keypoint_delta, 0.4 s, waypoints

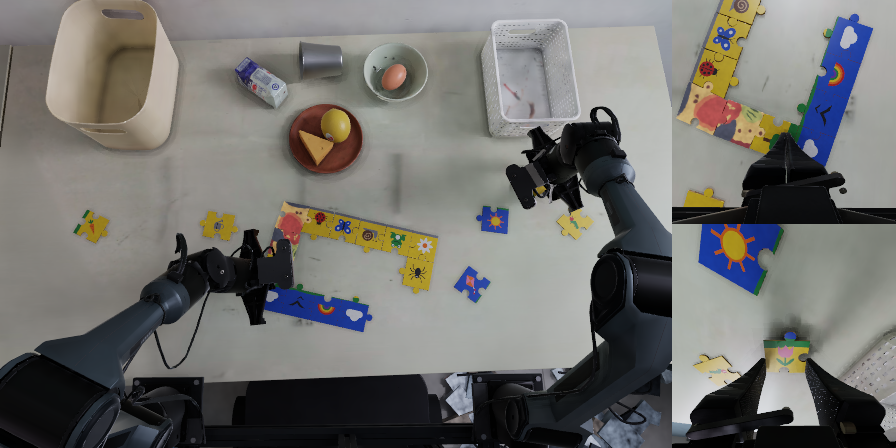R 405 809 264, 17 98 7, -38 0 93, 50. L -113 820 72, 35 94 5, 11 1 -99, 0. Camera 834, 0 98 21, 100 0 0

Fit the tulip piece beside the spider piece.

R500488500498499504501499496 L499503499497502496497502496
